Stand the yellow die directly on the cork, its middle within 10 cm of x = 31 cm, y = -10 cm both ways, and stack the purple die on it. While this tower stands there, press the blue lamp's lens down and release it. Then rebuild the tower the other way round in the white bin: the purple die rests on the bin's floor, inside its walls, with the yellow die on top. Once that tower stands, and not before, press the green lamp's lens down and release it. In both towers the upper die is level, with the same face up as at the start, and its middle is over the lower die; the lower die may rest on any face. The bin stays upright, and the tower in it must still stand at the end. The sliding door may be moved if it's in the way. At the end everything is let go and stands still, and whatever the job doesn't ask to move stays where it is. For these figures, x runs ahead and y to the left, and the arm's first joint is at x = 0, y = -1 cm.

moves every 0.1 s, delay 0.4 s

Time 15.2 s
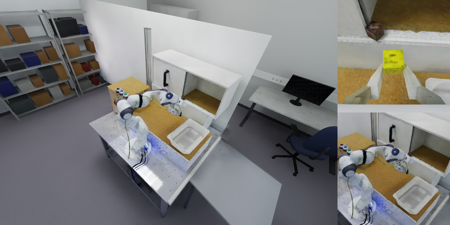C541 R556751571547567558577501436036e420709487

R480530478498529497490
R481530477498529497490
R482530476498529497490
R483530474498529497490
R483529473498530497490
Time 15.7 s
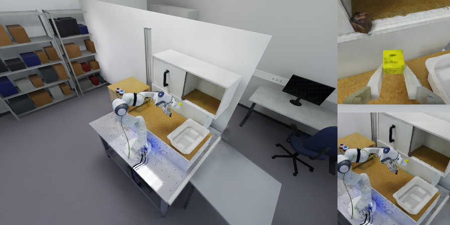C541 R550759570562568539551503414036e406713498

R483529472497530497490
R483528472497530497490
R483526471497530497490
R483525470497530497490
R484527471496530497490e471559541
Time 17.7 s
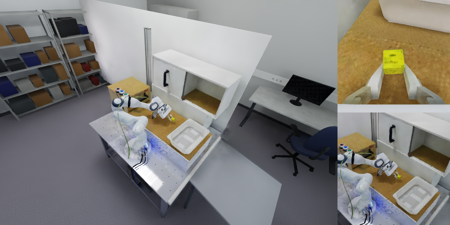C541 R534808561565568466454499411036e383748543

R506503494500501496490
R506504494501501497490
R506502494501501497490
R507499494501500497490e498510506
R507497494e498510504
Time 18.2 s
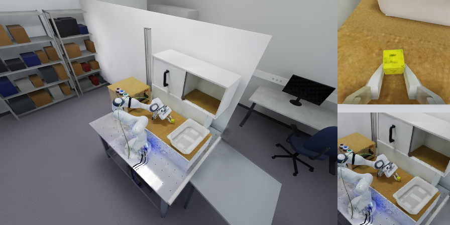C541 R533813560563569464452498412036e383750545

R506495494
R506494494
R506494494
R506494493499499497490
R505495493
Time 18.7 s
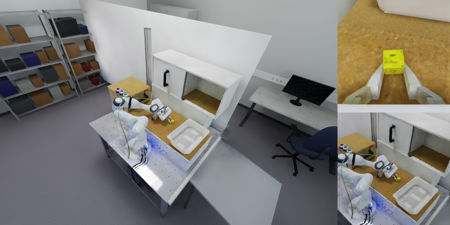C541 R533816560563569463451499413036e384751546

R503496494
R501497496
R499499498
hold
R498501501
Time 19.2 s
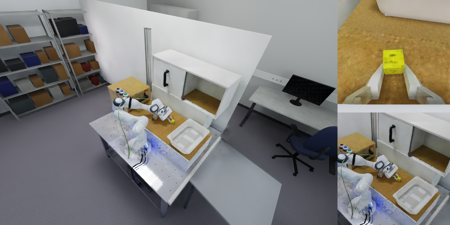C541 R535815559565567464451501413036e384752547

R498501501
R498501501
R498501501
R498501501
R498501501
R498501501
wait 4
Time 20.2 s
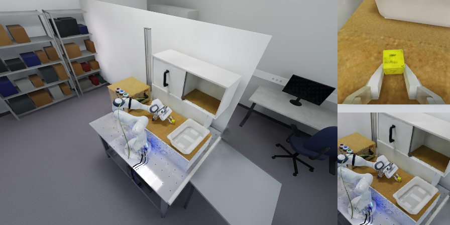C541 R535814558565566464451500413036e383754547

hold
R500501500500501501514
R500501500500501501513
R500501500500501501510
hold
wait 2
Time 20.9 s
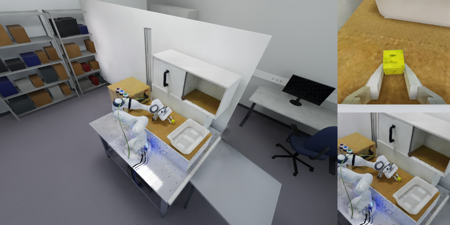C541 R535814558566566464451500413038e383754546

R499485501500501501523
R497471502500501500523
R496450505500499500511
R494434508499496500500
R498425513498490500500
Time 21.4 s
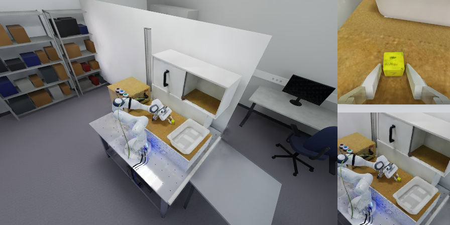C541 R535814558565567464451500413054e383753546

R503422517497485500500
R509428520497479500500
R513435521497476501500
R516441522497474501500
R519445525498473501500
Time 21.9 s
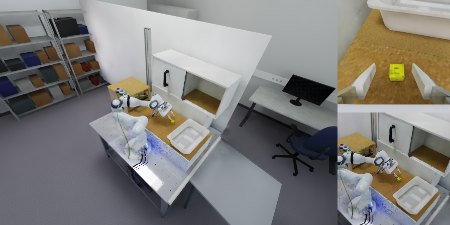C541 R535796561566568469455502411071e382751542

R520450526498472502500
R520454527499471503500
R518458527499471503500
R517462527499470503500
R516466526499470502500
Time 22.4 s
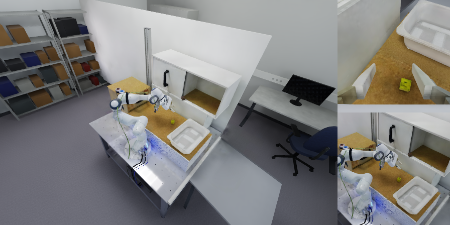C541 R540771568572568488482501402071e384742536

R515469525498470502500
R513473524498470501500
R512476523499470501500
R511480521499470501500
R509483520499471501500
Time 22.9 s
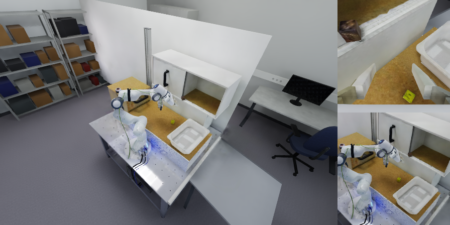C541 R545757574571570510513501401071e391727526

R507487519499471501500
R505490519500471501500
R502492517499470501500
R500493516499470501500
R500493515499470501500
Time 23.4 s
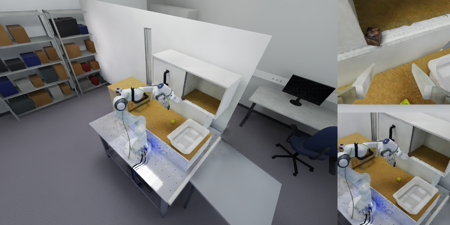C541 R550748580560572534550500413071e404714511

R500493516499470501500
R501493516499470501500
R502492516499470501500
R503492517499470501500
R504492517500470500500
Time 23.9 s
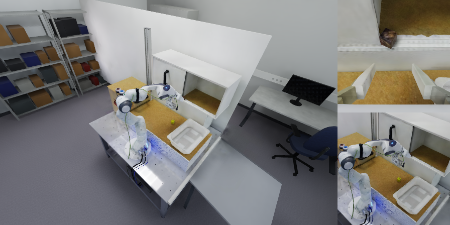C541 R551747583544573552576500435071e416708501

R505492518500470500500
R507493519500471500500
R508493520499471500500
R510493521499471500500
R512493522499471499500
